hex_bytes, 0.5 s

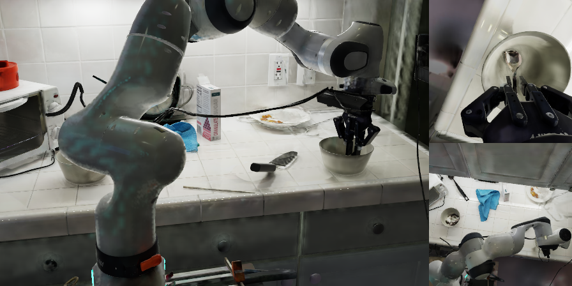R 375 523 1270, 0 100 0, -64 0 77, 23. Camera 572, 0 36 93, 100 1 0

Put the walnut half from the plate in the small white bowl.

7EF84B5B97F37FA7CEBE9
